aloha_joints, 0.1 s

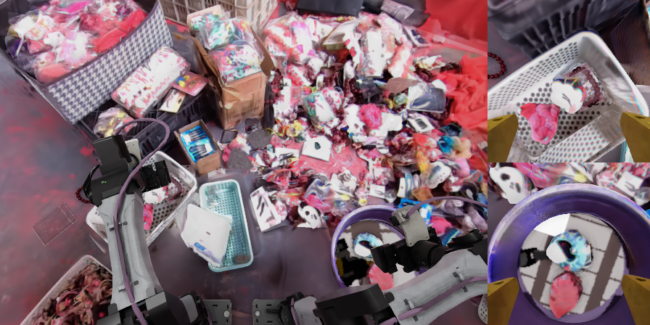R joints -69 93 85 -82 -22 -88, 159 -373 185, 34 13 -93, 33 -94 -1, 92. L joints 23 86 76 -53 2 4, 334 266 187, 43 14 -89, 31 -95 0, 92. Camera 63 5 884, 41 -1 -91, 0 -100 1
[0.405, 1.497, 1.318, -0.920, 0.034, 0.075, 0.97, -1.196, 1.616, 1.486, -1.436, -0.375, -1.529, 0.98]

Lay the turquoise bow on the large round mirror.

done
